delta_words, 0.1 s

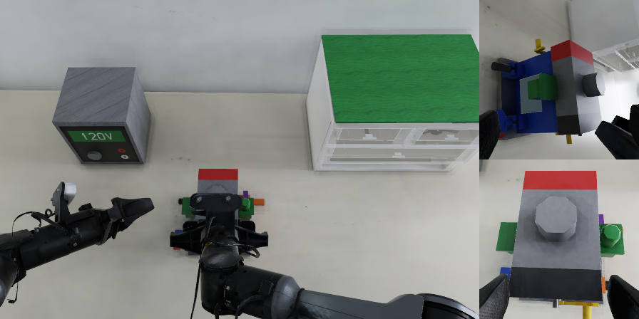R -38 685 260, -7 76 64, 100 7 2, 73. L -194 669 277, 72 45 53, 57 -82 -6, 99. Camera 865, 0 86 51, 100 0 0

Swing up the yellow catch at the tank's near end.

R right 18 down 5 near 13 tipnear 2 ccw 7 tipleft 9 close 22 L right 0 open 1
